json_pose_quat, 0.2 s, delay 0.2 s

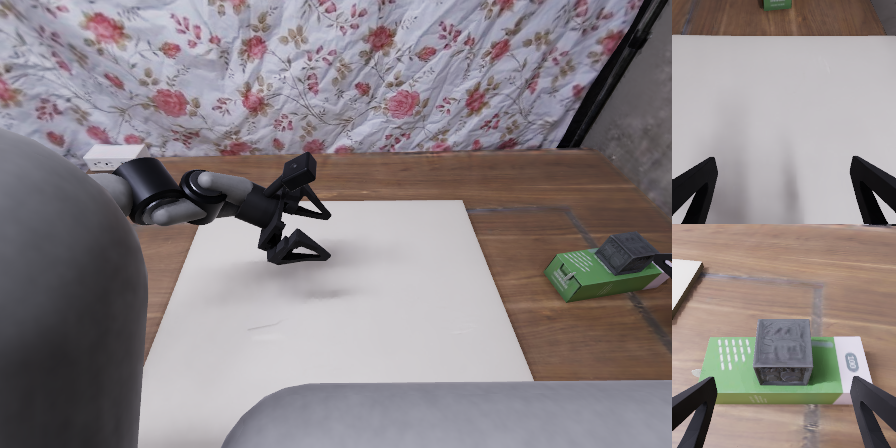R 378 -480 156, 85 15 -50, 17 -99 0, 84. L 419 79 169, -1 -84 -55, -100 1 0, 84. Base. Camera 62 61 557, 70 0 -72, -1 -100 0
{"right": {"position": [0.378, -0.480, 0.156], "rotation": [0.043, -0.864, -0.073, -0.497], "gripper": 0.084}, "left": {"position": [0.419, 0.079, 0.169], "rotation": [0.339, 0.620, -0.623, 0.335], "gripper": 0.084}, "base": [0.000, 0.000, 0.000]}

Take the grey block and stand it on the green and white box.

{"done": true}
